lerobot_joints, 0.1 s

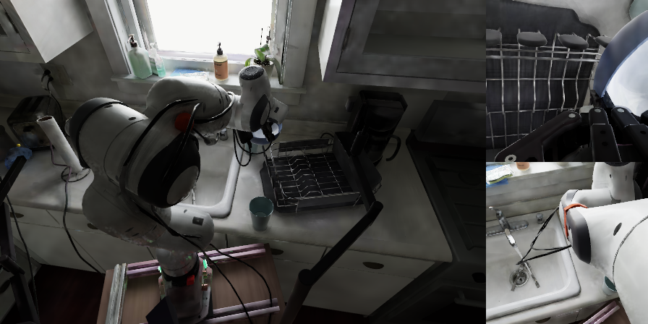R joints -18 -22 -27 -145 -19 145 53, 355 -368 436, 24 -27 -93, 97 12 21, 4. Camera -383 -137 1094, 69 -12 -72, -17 -98 0
{"j1.pos": -18.5, "j2.pos": -21.6, "j3.pos": -27.3, "j4.pos": -144.6, "j5.pos": -18.6, "j6.pos": 145.5, "j7.pos": 53.2, "grip.pos": 4}

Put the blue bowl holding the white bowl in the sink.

{"j1.pos": -18.1, "j2.pos": -27.1, "j3.pos": -23.2, "j4.pos": -149.3, "j5.pos": -19.8, "j6.pos": 144.0, "j7.pos": 56.0, "grip.pos": 0}
